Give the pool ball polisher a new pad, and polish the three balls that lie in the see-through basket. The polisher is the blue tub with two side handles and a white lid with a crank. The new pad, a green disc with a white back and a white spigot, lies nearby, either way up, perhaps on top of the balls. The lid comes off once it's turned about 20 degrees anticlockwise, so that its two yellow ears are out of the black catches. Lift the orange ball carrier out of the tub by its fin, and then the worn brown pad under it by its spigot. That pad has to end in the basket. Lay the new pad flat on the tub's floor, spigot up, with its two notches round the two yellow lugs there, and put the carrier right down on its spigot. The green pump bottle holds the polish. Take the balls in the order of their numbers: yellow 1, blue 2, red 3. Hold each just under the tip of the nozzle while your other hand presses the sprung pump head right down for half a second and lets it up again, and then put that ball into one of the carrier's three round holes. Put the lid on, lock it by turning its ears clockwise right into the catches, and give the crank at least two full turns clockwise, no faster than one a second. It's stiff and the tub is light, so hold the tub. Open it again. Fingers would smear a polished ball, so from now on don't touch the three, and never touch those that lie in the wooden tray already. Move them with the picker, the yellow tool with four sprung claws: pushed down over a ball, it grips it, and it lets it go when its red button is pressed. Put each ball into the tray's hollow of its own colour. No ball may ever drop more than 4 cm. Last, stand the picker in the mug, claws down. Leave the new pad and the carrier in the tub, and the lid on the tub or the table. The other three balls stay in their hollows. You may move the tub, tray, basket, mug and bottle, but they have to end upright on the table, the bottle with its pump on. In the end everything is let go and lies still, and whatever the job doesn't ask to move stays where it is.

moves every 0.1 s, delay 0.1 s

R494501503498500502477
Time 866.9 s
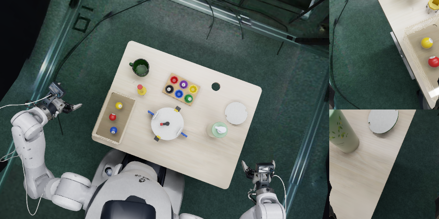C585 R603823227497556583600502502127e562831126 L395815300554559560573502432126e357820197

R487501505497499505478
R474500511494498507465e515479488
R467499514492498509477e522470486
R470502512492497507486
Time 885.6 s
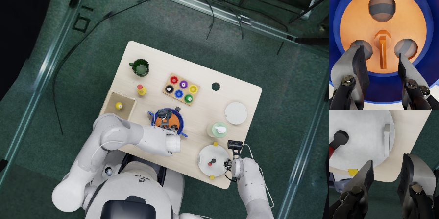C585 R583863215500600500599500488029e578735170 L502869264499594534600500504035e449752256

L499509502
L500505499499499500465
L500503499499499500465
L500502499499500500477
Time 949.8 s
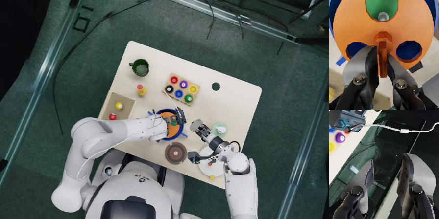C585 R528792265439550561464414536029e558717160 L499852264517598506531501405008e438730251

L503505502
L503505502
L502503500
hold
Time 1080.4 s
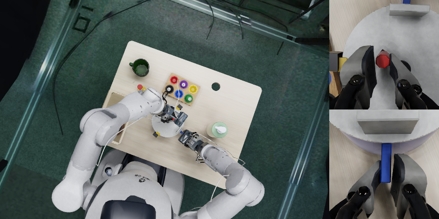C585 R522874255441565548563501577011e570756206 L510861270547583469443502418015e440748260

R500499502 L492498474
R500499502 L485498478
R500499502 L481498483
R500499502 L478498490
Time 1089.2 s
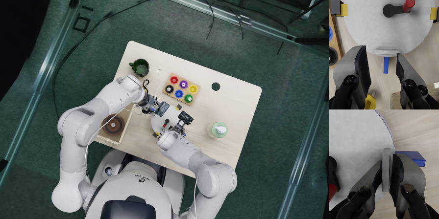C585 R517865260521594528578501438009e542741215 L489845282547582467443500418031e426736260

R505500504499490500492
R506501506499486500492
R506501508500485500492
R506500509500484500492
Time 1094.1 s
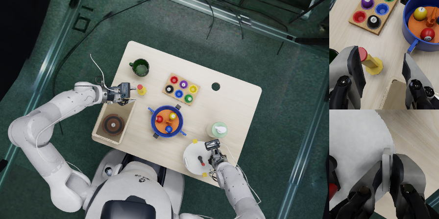C585 R561860229490594534596500527009e569728175 L464831300585553507503508400046e386734256

R523528487499498500492e521522501 L491511508499488492500
R518533491499498500492 L491515509499486490500
R511525492 L494513503498491493500
R505518495 L496515501498491494500
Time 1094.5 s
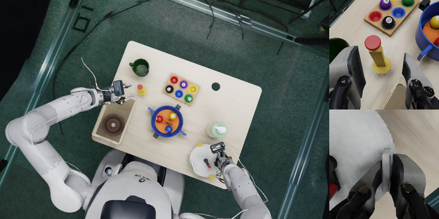C585 R570871225488594533595500532009e577737177 L460836305588542523522506403046e379743257

R502517498 L498516504499488491500
R501514498 L497518499498490493500
R500509498 L498513497498494495500
R500504499500500500522 L501505498499497497500
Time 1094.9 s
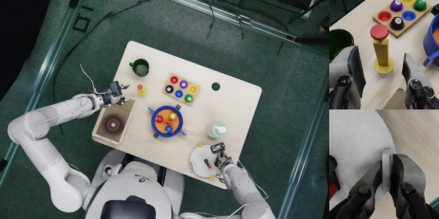C585 R571876224489594533595500532009e580741179 L458841306588534534536502407046e377749259

R500502500500500500522e503503497 L500503499
R501501500500500500518
hold
hold
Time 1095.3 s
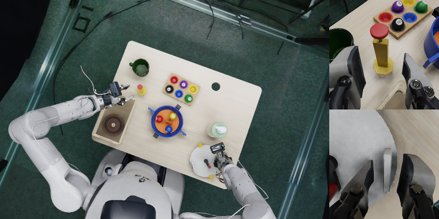C585 R571877224488594533595501532029e581742179 L458842306588532536538501407046e376751259

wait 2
R501497499
R500494499
R500487498
R500481497
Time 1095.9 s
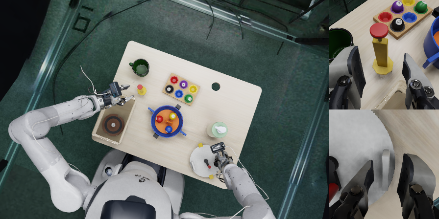C585 R571875225488594533595500532029e580741178 L458842306588532536538501407046e376751259

R502486498
R502488498
R501488496
R501487497
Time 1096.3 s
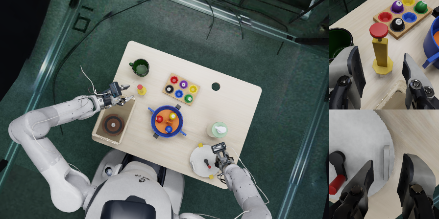C585 R571869225488594533595500532029e577736175 L458842306588532536538501407046e376751259

R501490497e497493490
R501492497e498495491
R500495497
R500496497
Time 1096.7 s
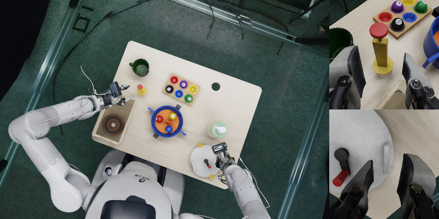C585 R571865225488594533595500532029e575733172 L458842306588532536538501407046e376751259

R501496497
R501496497
R501496496 Le505498502
R500496496 Le506497502
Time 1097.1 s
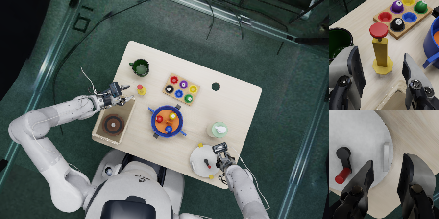C585 R571863225488593534595500532029e575732171 L458842306588532536538501407046e376751259

R501498497
R501500497
R501501497
R501501497
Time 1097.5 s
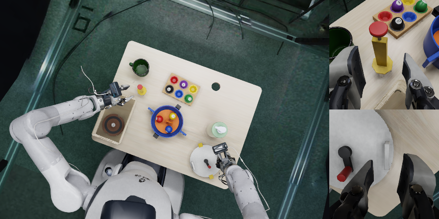C585 R571862225488593533595500532029e574731170 L458842306587533536538501407046e377751260

R501501497
R501501497
R501501497
R500501498
hold
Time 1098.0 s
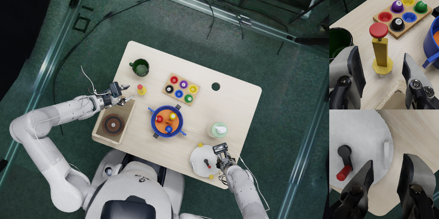C585 R571862224488594533595500532029e574731170 L458842306588532536538501407046e378751260

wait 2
L501502502500503500500
L501504504500505500500
L503511507500506500500
L507516509500507500500
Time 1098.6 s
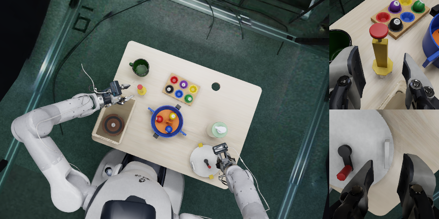C585 R571862224489594533595500532029e574731170 L459843307589532532533500406046e380752261

L512522508500505501500
L515525507
L516526504
L515524504
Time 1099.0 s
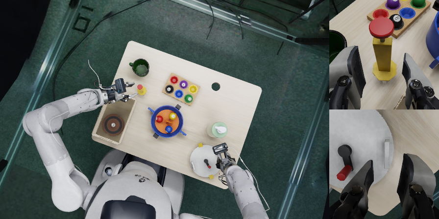C585 R571862224489594533595500532029e574731170 L463849310591533527528501404046e385758265

L512520503e523515509
L510516502e523512507
L505513500
L502509500
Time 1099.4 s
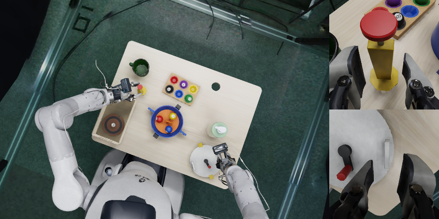C585 R571862224489594533595500532029e574731170 L469857311591532527528501404046e394764269

L501505501500501500460
L501502500500501500460e507501501
L500501500500500500465e506500501
L499502499500500501475
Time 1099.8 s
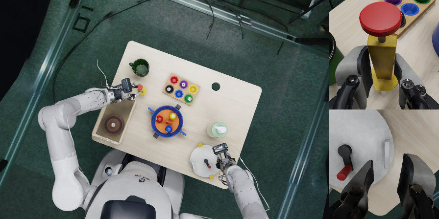C585 R571862224489594533595500532029e574731170 L469858312591532526527500404026e396765269

L499502499500500500475
L499501499500500500475
L499498499
L499495500
L499486501
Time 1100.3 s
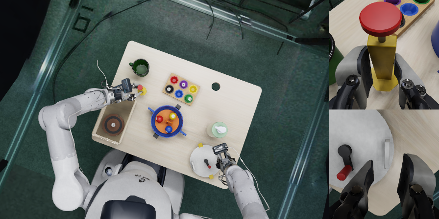C585 R571862224489594533595500532029e574731170 L469858311591532526527500404026e396764269

L499479501
L500471501e499473495
L500467500e497470493
L500466500
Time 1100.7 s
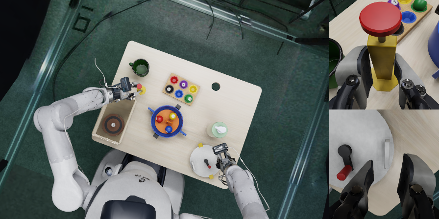C585 R571862224489594533595500532029e574731170 L469849311591533526528500404026e395757268

L499467501
L499475501
L500482501
L499492500
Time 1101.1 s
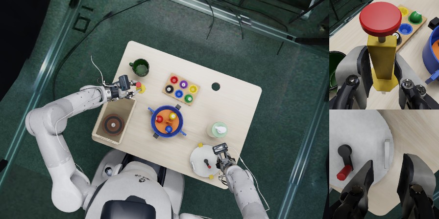C585 R571862224489594533595500532029e574731170 L469839311591532526527501404026e393748265

L499497500
hold
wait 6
R501492502501499500500 L505494497
R503484503502497501500 L510488493
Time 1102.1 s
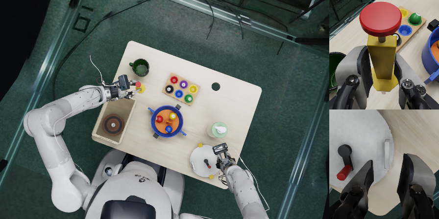C585 R571862224488594533595501532029e573730170 L469837311591533526528501404026e392746264

R508470511505495502500 L522478485
R513460519507494503500 L532472477
R517462526507495503500 L535475473
R517469528507496502500e504502485 L532482474e501489495
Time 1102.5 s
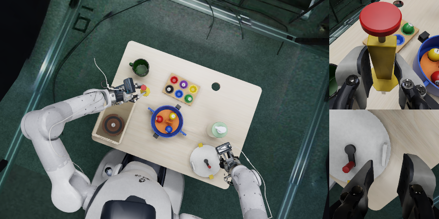C585 R573851228481591536592503539029e571727165 L477829305590533527528501404026e393740261

R515473528506495502500e507506488 L530486476e500494497
R508481521505496502500 L520488485
R508483524505497501500 L521494483
R506482529505496502500 L525499479
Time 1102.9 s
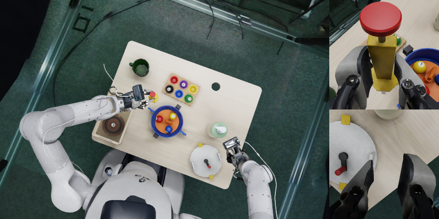C585 R578842236476588541590504544029e572728161 L487824298591532527528501404026e394737260

R509479535506496502500 L532499472
R506487523504497502500 L520500481
R503489524504497502505 L519505481e507509506
R500487531504496502505 L522511480500500499490e511515510
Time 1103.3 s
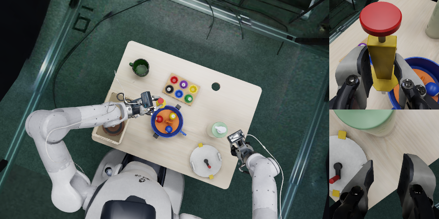C585 R581837245472585544588504547029e574730163 L495823291591532526527501404026e399736261

R501483538505496502500 L528514473
R500489525504497501500e509511504 L519510481
R498491525504498501500e510512504 L516513483
R494489532505497503500 L516518484500501499490
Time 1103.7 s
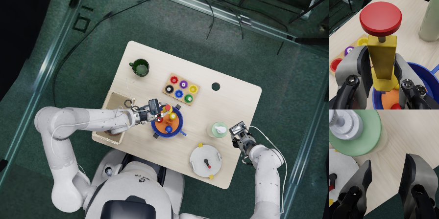C585 R581832256468582547586504551034e576733168 L504828284591532527528501404025e404742264

R492485539505496503500 L520524479
R495491524503497502500 L512515487
R492491524503497501500e504508509 L508510492
R489490530504497502500e504510512 L506509495500501499490
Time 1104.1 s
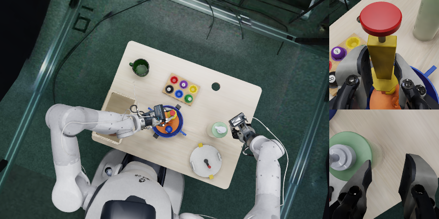C585 R579829267464579549583504555034e578736174 L509835278591531526527501404025e411748267

R485486538506497503500 L507512493
R491492523503498501500 L505508495e514502500
R488492522503498501500 L503503497e514497498
R484491527504498502500
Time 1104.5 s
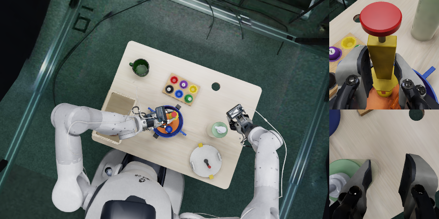C585 R575826277460576552582504557034e578739179 L511838276592531525526500404025e414750268

R479488534505497502500e500510517
R486492522503498501500e503510509
R485491521503498502500
R481490526504498502500 Le509495497
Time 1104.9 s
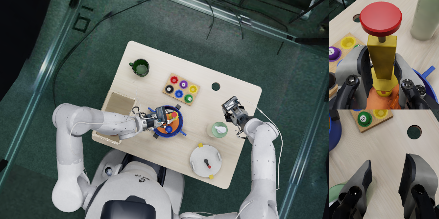C585 R569823287458573553580503560034e577742185 L511838276592531525526501403025e416749267

R476489531505497502500 Le511494497
R484492520503498501500
R487493517503498501500e502509507
R486492518504498502500e503510506
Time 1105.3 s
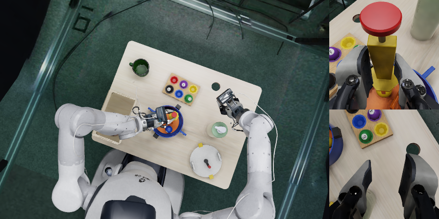C585 R562821295455570555579502562034e575743191 L511838276592531525526501403025e418748266

R484491518504498502500
R487492515503499501500 Le507496497
R489492513503499501500 Le509495497
R493494510
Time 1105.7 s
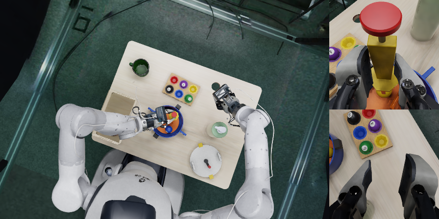C585 R557819301453568557577501563034e575745193 L511838276592530525526500403025e419747266

R494494508502499501500
R494494507e504507501
R494494507e505507500
R496495507502499502500
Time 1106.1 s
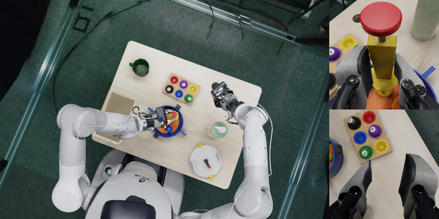C585 R555818303452567557577501564034e575747195 L511838276592531525526501403025e421747266

R496495506 Le507496497
R497495506502500501500 Le508496497
R496494506
R497495504
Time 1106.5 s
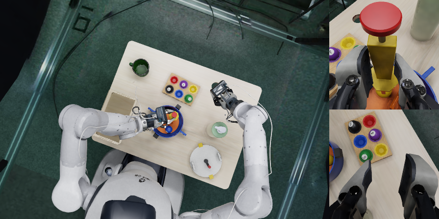C585 R554817305451565558577501564034e576748195 L511838276592531525526501403025e423746265

R498496503
R499497502
R498497502
R498496502
R498496502
R498497502
R498497502
R498496502
R498496502
R499496502
R499496502
R499496502
R498496501
R498496501
R499497501
R499497501
R499497501
R499497501
R499497501
R499497501
R500498501
hold
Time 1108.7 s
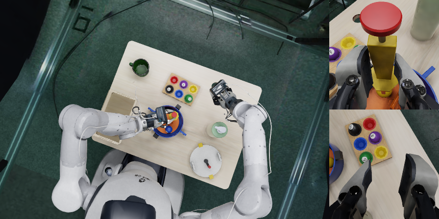C585 R553817306451565558577501564034e575748196 L511838276592531525526501403025e423746265

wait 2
L500503500
L500506500
L499515499
L499522499499501500490
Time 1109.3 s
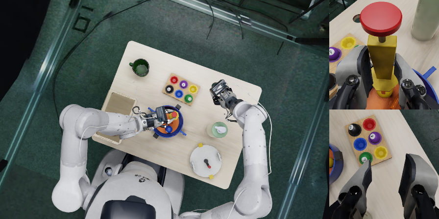C585 R553816306451564558577501564034e575748196 L511839277592530525526501403025e423747265

L499525499
L499523499
L499520498e513514500
L499518499e515512499
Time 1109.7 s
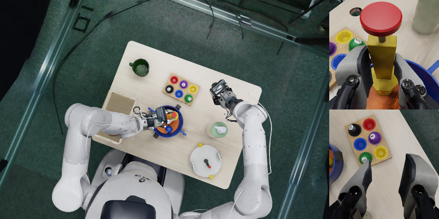C585 R553816306451564558577501564034e575748196 L511847277592530524525500403025e426754267

L500517499
L499516499
L499512498
L499509499
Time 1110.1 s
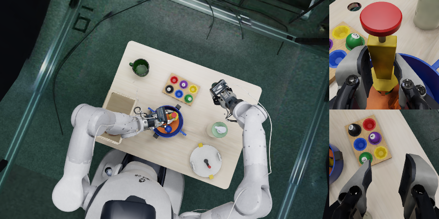C585 R553816306451564558577501564034e575748196 L511852277592530524525500403025e430758267

L499501499e512497496
L499495499e512490494
L500482498
L500472499
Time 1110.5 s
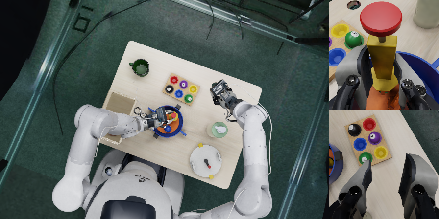C585 R553816306451564558577501564034e575748196 L511852276592530524525500403025e432756265

L500466500
L501463500
L500471500
L501479499
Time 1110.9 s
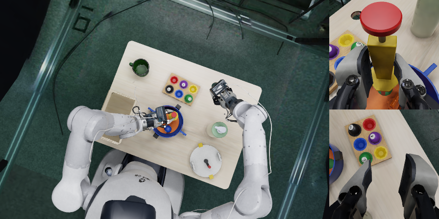C585 R553816306451564558577501564034e575748196 L511840277592531524525500403025e430745263

L500491499
L500496499
L500499500
hold
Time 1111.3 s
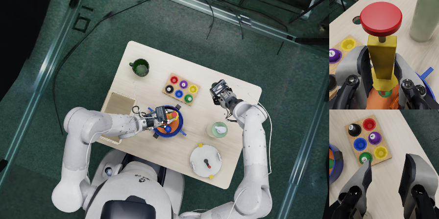C585 R553816306451564558577501564034e575748196 L511836276592530524525500403025e429741262

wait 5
R493500501502499500500 L501497506500498500490
R486500503504498500500 L503493512500496500490
R477502503 L506488523500495500490
R473504504 L509485530500495499490
R475504503 L508486529501496499490
